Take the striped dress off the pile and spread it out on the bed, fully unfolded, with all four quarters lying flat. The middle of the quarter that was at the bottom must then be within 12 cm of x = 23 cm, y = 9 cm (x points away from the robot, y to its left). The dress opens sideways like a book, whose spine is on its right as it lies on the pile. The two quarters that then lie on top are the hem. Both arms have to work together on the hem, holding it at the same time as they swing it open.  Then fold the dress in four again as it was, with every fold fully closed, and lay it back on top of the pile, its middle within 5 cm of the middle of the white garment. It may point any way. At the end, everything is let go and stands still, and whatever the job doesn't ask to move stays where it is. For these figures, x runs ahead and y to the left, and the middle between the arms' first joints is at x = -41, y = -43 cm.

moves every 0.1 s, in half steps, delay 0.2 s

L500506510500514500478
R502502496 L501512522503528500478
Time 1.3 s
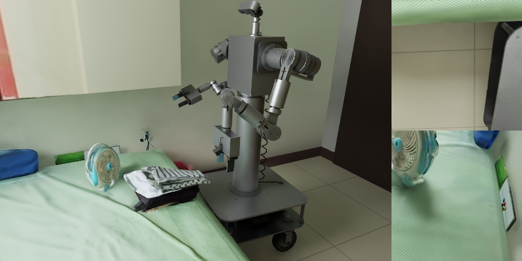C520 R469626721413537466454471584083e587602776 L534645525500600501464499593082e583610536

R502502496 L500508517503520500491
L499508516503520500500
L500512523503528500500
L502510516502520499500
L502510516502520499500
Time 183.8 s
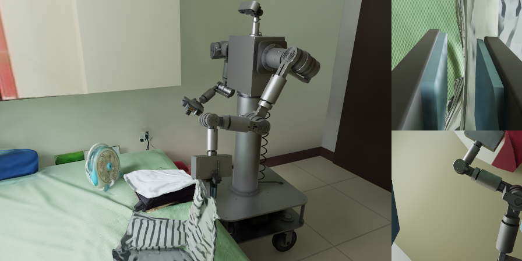C520 R495626672497495400583555495055e548612779 L518658486500596471409488460010e571604538

L494498499
L496498498500500497491
L496500498
L496500498
L496498498502502499491
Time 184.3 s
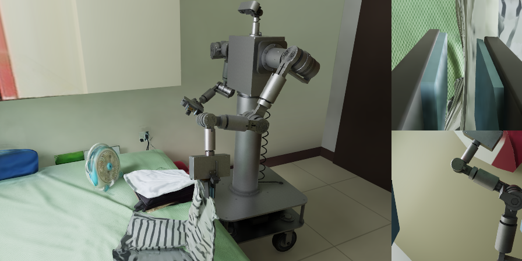C520 R495626672497495400583555495055e548612779 L517658486502596471409489460010e569602537

L496498498
L496500498500500497491
L496500498
L496498498500502497491
L496498498
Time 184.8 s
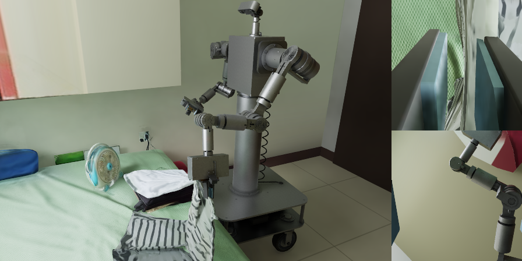C520 R495626672497495400583555495055e548612779 L516658485503596472409491460010e568601536

hold
hold
hold
hold
hold
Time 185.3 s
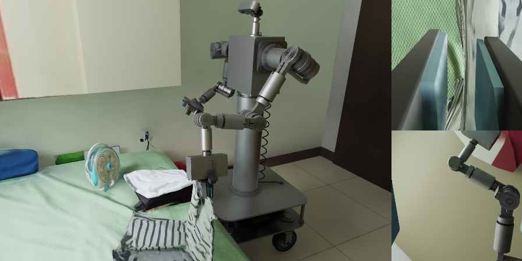C520 R495626672497495400583555495055e548612779 L515658485504596472409492460010e567599536

L500502500499500498514
L500504500
L498506501495500496500
L498506501491498494493
L498506501492498496493
L500500500500500500500
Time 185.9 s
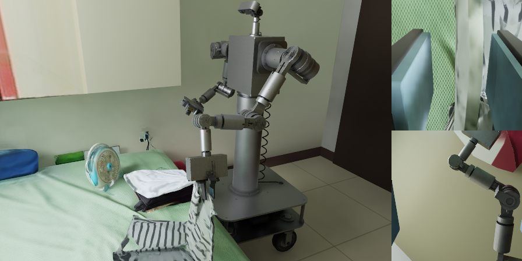C520 R495626672497495400583555495055e548612779 L516658484506595469408493460022e566599536

L500500500500500500500
hold
hold
hold
hold
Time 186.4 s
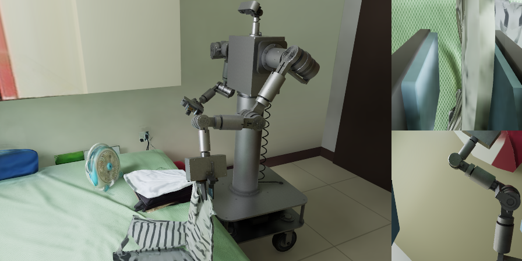C520 R495626672497495400583555495055e548612779 L516659484507594467409493460018e566599537

L500502500496500498500
L498504501492500496500
L498504504492498496500
L500504503492498496500
L498504501493500498500
L498504501492500496500
L498504501492500496500
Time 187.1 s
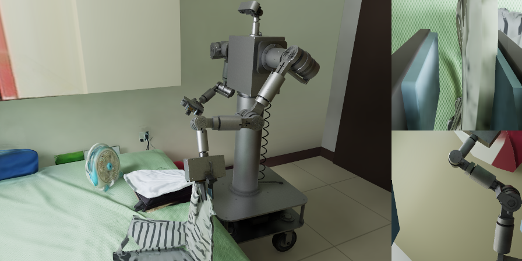C520 R495626672497495400583555495055e548612779 L515659485510592461409493460018e565600539

L498502501492500496500
L498502501492500496500
L498502501494500499483
L500502500497500500483
L501500502499500498489
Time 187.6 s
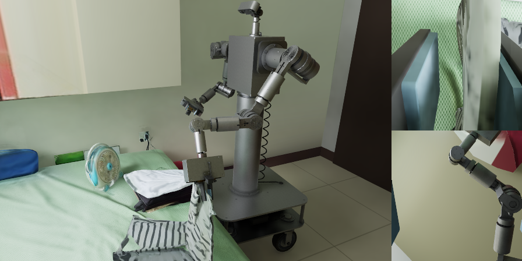C520 R495626672497495400583555495055e548612779 L515660485513589455409493459015e564600540

L500500500500500500489
L500500500500500500489
hold
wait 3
L502490496
L501478492
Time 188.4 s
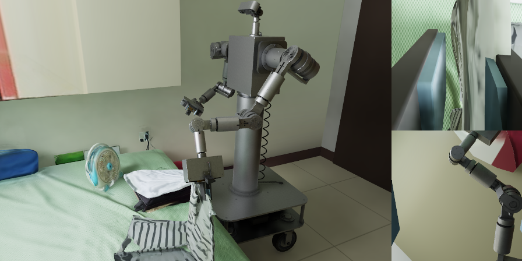C520 R495626672497495400583555495055e548612779 L515660485513588455409492459011e564600540

L503474490
L503474490
L501480492
L501478492
L502474493
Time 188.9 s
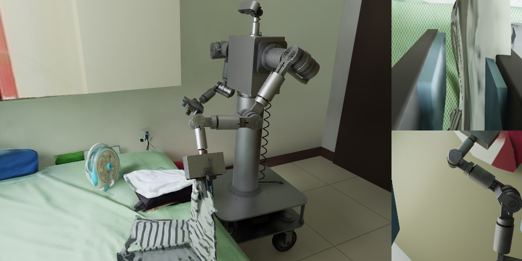C520 R495626672497495400583555495055e548612779 L516656484514588455408494460011e564599539

L501474494
L501474494
L501472494
L501472494
L501474494
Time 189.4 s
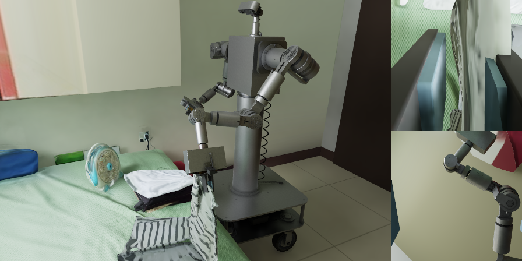C520 R495626672497495400583555495055e548612779 L516649482514588455409494460011e563598538

L501474494
L500474497
L500472497
L499472496
L499472496
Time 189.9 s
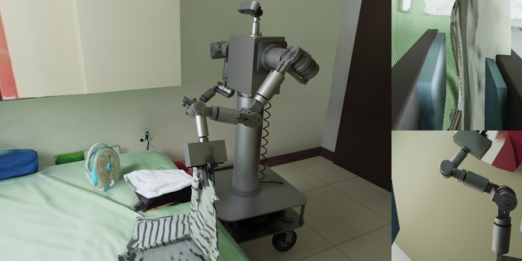C520 R495626672497495400583555495055e548612779 L517642481514588455409494460011e562596537

L500472497
L500472497
L500478497
L500478497
L500474497
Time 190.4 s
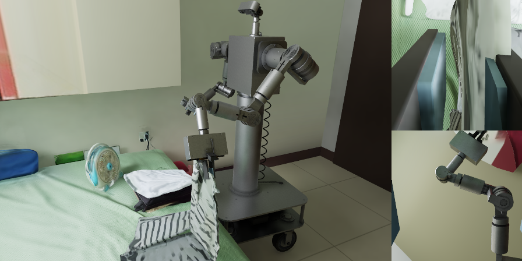C520 R495626672497495400583555495055e547612779 L517635481514588455409494460011e560594536

L499472498
L499472498
L499472498
L500472497
L500472497
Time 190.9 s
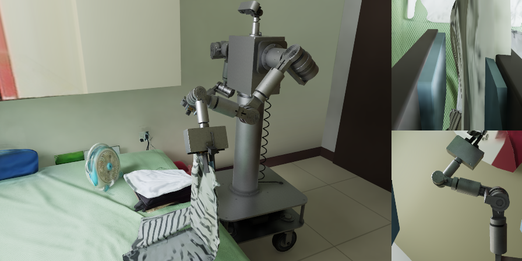C520 R495626672497495400583555495055e547612779 L517628480514588455409494460011e559592534

L499474498
L499474498
L499472498
L499472498
L500472497
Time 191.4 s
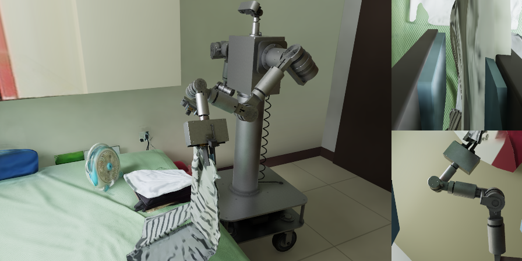C520 R495626672497495400583555495055e547612779 L517620480514588456409494459011e557588533

L500472497
L499470498
L499472498
L499474498
L499474498
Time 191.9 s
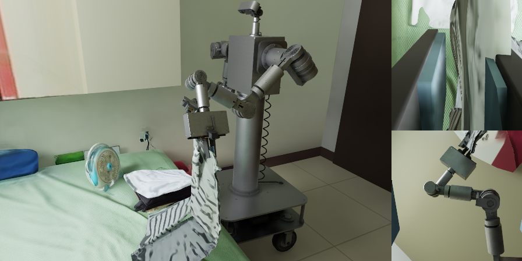C520 R495626672497495400583555495055e547612779 L517613479514588455409494459011e554585532

L498472497
L498472497
L499472498
L499472498
L499472498
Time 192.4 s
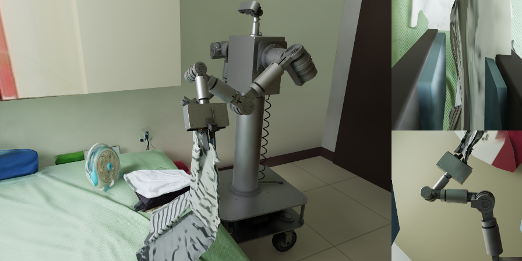C520 R495626672497495400583555495055e547612779 L517605479514588455409493460011e552580530

L499472498
L499478498
L497478500
L497474500
L498472497
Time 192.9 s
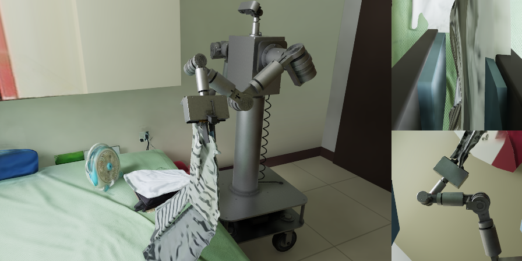C520 R495626672497495400583555495055e547612779 L516598479513588455409493460011e550576529

L498472497
L499472498
L499472498
L499480498
L496480498
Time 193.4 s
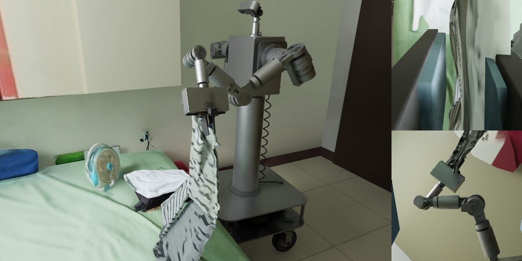C520 R495626672497495400583555495055e547612779 L516591478513588455409493460011e548570528

L496474498
L496470498
L496472498
L498472497
L498478497
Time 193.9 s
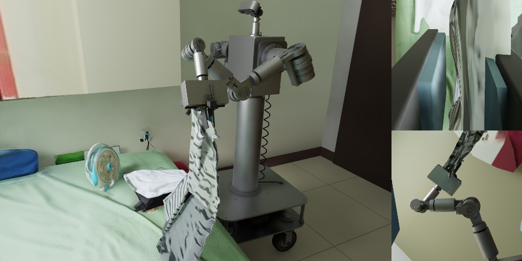C520 R495626672497495400583555495055e547612779 L515585478514588455409494460011e546565527

L495478496
L495474496
L495472496
L495472496
L495476496
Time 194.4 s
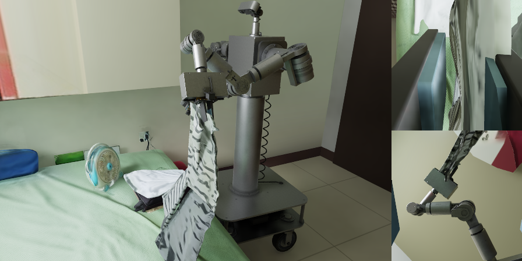C520 R495626672497495400583555495055e547612779 L514578477514588455409494460011e545559527

L492478496
L492474496
L492472496
L492472496
L496484498
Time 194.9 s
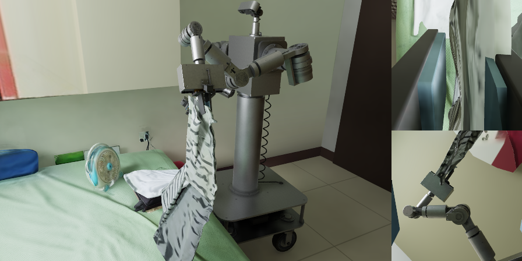C520 R495626672497495400583555495055e547612779 L512572476514588455409494460011e544552526

L499494498
hold
hold
hold
hold
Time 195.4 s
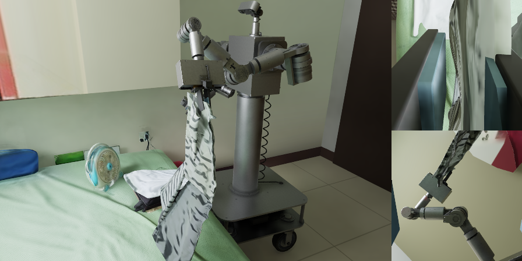C520 R495626672497495400583555495055e547612779 L512569476514588455409494459011e543548526

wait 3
L491502492498506501490
L481506484497514502490
L481508482497514502490
L482506483498514501490
L482506483498514501490
L489504488498508501490
L488504487498508501490
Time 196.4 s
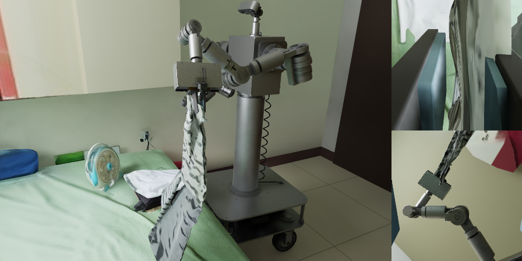C520 R495626672497495400583555495055e547612779 L507571472507588452405492471011e544549524

L483504480497514502490
L483506480498516504490
L483506480498516504490
L487504482497512502490e513506480
L487504482498514501490e514504479
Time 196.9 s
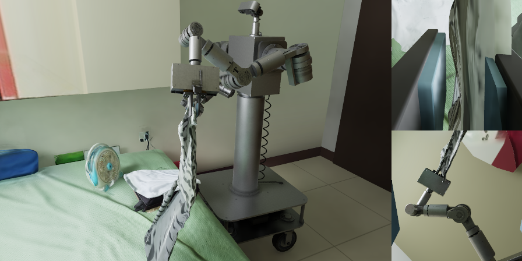C520 R495626672497495400583555495055e547612779 L502572467498587450402489484011e546551522

L486502478497518500490
L488502477496520501490
L490504480497516502490
L492502479498518501490
L492500476497526500490
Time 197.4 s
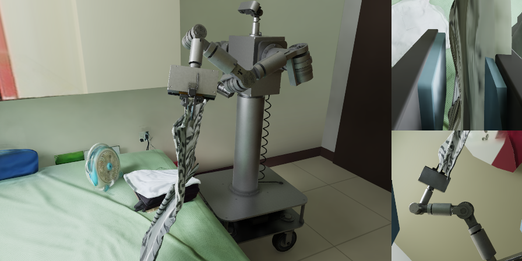C520 R495626672497495400583555495055e547612779 L498573462489585449401487500011e549553517

L495500476497524500490
L496498475497526500490
L500494473496532498490
L501498482498520497490
L505496484498520497490
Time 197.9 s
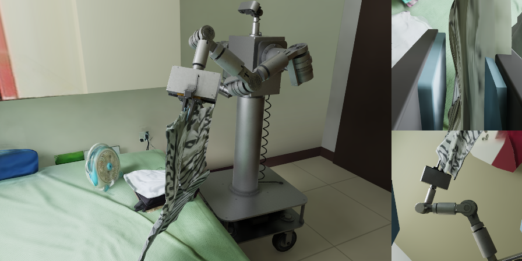C520 R495626672497495400583555495055e547612779 L496572456476584451404488526011e554554512

L508492481496534495490e532494466
L514490479495536494490e537492462
L516490481495534494490
L516490488498536494490
L515490494498536494490
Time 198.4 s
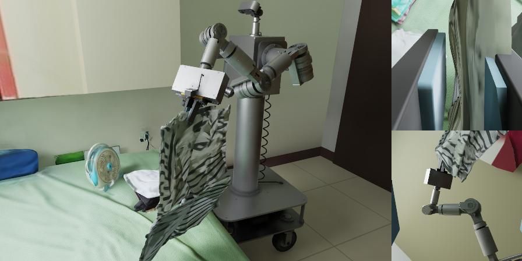C520 R495626672497495400583555495055e547612779 L497571451467584457415493553011e561553505

L516490498496534495490
L515490504496536495490
L512492509496536495490
L511494512495536496490
L507496520496536498490
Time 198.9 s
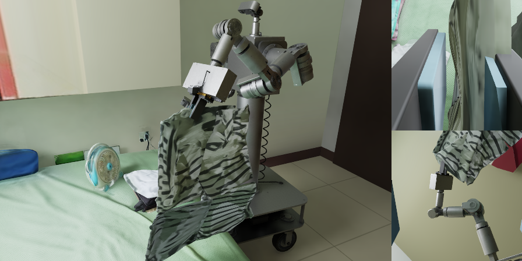C520 R495626672497495400583555495055e547612779 L501568451458585469440499580011e568551499

L504498525498536497490
L502498513499518498490
L501498514497516500490
L499500526497524500490e517500490
L500500523497524500490e517498490
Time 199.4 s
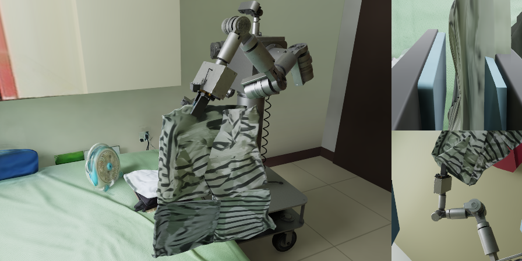C520 R495626672497495400583555495055e547612779 L502567456452586480465502594011e572551497

L501500522497522500490
L499500526500522500490
L499498526500522500490
L500498517498516501490
L499498518498514501490
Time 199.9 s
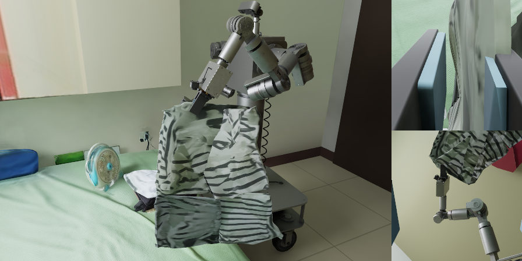C520 R495626672497495400583555495055e547612779 L501567464449585490487503599011e574551495

L498498524497518500490
L499498526497518500490
L499496526498518501490
L499496526498518501490
L500496527498516501490
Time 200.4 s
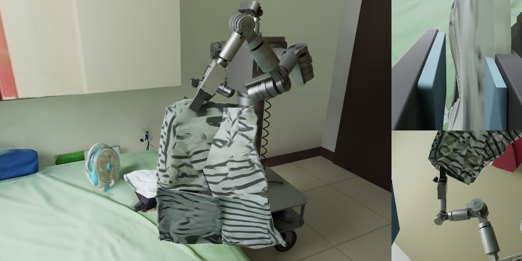C520 R495626672497495400583555495055e547612779 L501567470447585497503505600011e575551495

L500496527498518501490
L499496526498518501490
L500496517498512501490
L502496519498512501490e508498494
L501494524497516502490e510498493
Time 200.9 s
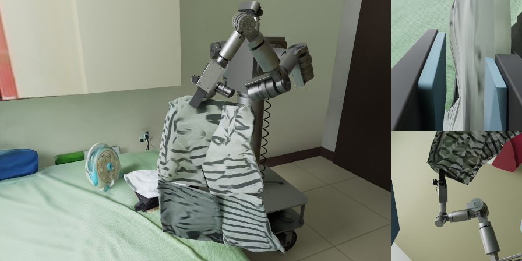C520 R495626672497495400583555495055e547612779 L501565477447584505519507598011e575552495

L504494525497516502490
L504494525497518502490
L502496516497512500490
L503496518497512502490
L506496525496518505490
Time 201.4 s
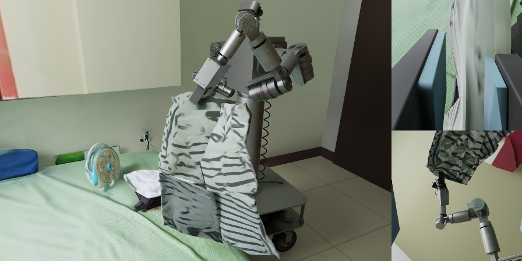C520 R495626672497495400583555495055e547612779 L502564483446584511533509594011e576552495

L506496525495520504490
L506496521497516502490
L508496521496518505490
L512498523494524509490
L511498522494524509490
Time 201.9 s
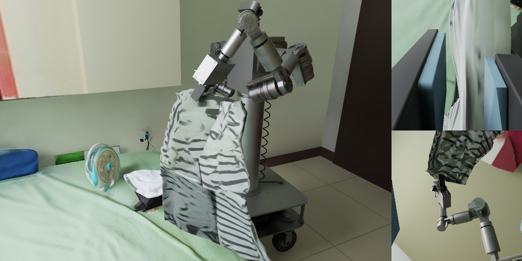C520 R495626672497495400583555495055e547612779 L503563490446582517548513587011e576553495

L513500520493524510490
L516502521492528513490
L511502512496520511490
L511504512495518514490
L516506518492528519490
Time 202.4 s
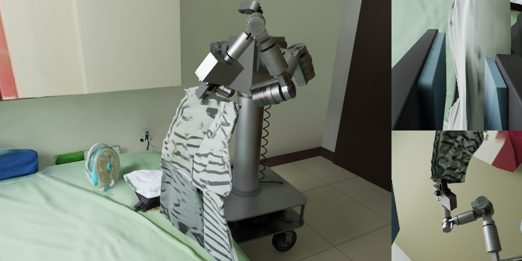C520 R495626672497495400583555495055e547612779 L507563496443578526565524572011e580558494

L513506518494530522490e528530497
L509504518495528524490
L507504520496524525490
L503502520500524527490
L500504520502524529490
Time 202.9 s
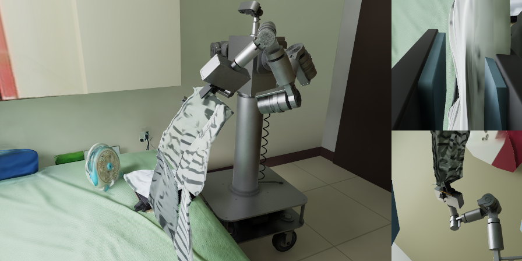C520 R495626672497495400583555495055e547612779 L510563501436567537574541553011e585566494

L498504521503522530490
L498508524507518532490
L497510522510518533490
L500516520510516533490
L500516520511514532490
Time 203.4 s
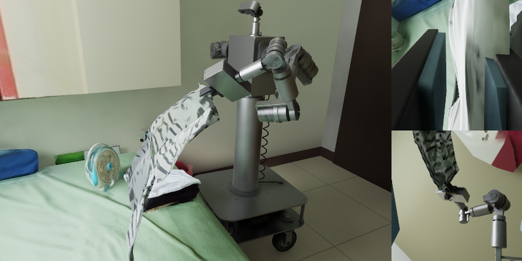C520 R495626672497495400583555495055e547612779 L509564507428545554568561540011e588578500

L500520520513512530490
L499520518514510532490
L498512511507506520490
L498512511510504520490
L499516516516506531490
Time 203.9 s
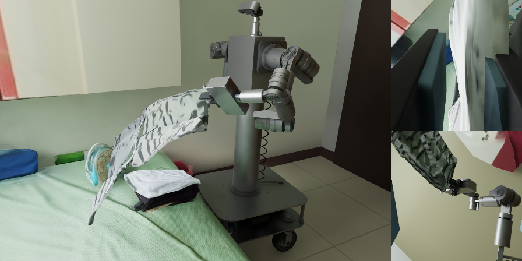C520 R495626672497495400583555495055e547612779 L509568513427517566554574540011e588592510

L499516518520504533490
L496514518521502532490
L497516520523500530490
L497514520524498529490
L499516518523498528490
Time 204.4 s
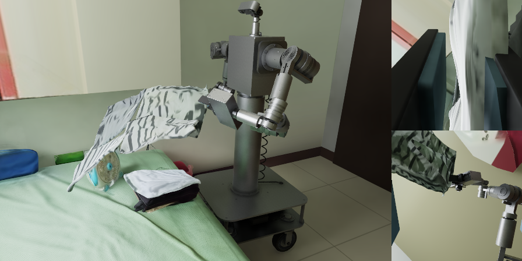C520 R495626672497495400583555495055e547612779 L509572517428486568534579552011e586601521

L500516520524500525490
L499512516516500515490
L499510516516498515490
L500510520524500522490
L501508514518500514490
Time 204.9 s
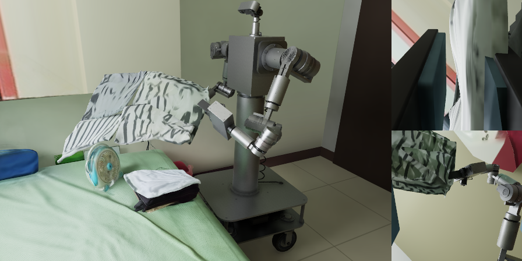C520 R495626672497495400583555495055e547612779 L508575522434457562517571568011e583607533

L502504516520500513490
L504502522527502520490
L502502516517502512490
L502502516517504510490
L504500522525506514490
